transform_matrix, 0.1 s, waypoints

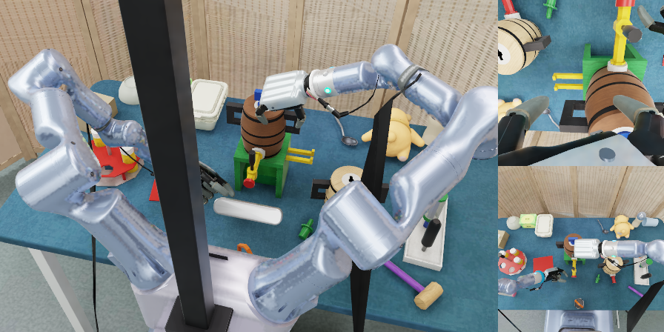R 410 -38 302, 18 -7 -98, 1 100 -7, 65, tips 4 58 133, 5 142 141, -7 87 84, -25 86 81, -44 91 80. L 325 71 116, -32 -93 -17, 64 -8 -77, 46, tips -1 60 137, 1 128 145, 11 83 87, 29 84 82, 48 90 80. Camera -438 -171 1050, 67 17 -72, 24 -97 0
right matrix: -0.984 0.006 0.178 0.410 -0.005 0.998 -0.066 -0.038 -0.178 -0.066 -0.982 0.302; gripper: 0.065; thumb: 0.004 0.058 0.133; index: 0.005 0.142 0.141; middle: -0.007 0.087 0.084; ring: -0.025 0.086 0.081; little: -0.044 0.091 0.080
left matrix: -0.700 0.636 -0.324 0.325 0.358 -0.080 -0.930 0.071 -0.618 -0.767 -0.172 0.116; gripper: 0.046; thumb: -0.001 0.060 0.137; index: 0.001 0.128 0.145; middle: 0.011 0.083 0.087; ring: 0.029 0.084 0.082; little: 0.048 0.090 0.080

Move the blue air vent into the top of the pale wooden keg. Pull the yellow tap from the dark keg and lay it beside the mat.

right matrix: -0.981 0.012 0.194 0.433 -0.005 0.996 -0.086 -0.018 -0.194 -0.085 -0.977 0.319; gripper: 0.072; thumb: 0.004 0.059 0.133; index: 0.005 0.141 0.141
left matrix: -0.806 0.543 -0.237 0.343 0.285 0.006 -0.958 0.076 -0.519 -0.840 -0.159 0.126; gripper: 0.044
